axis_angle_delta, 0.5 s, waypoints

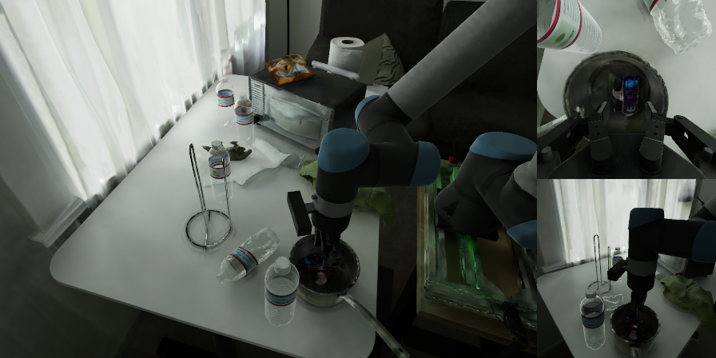R 316 268 94, -1 0 -100, 50 -86 0, 52. Camera 288 693 682, 26 -69 -67, -94 -35 0

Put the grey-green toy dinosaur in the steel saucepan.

position: 0.2 0.1 1.7; rotation: -0.36 0.93 -0.02 0.1; gripper: 6.6
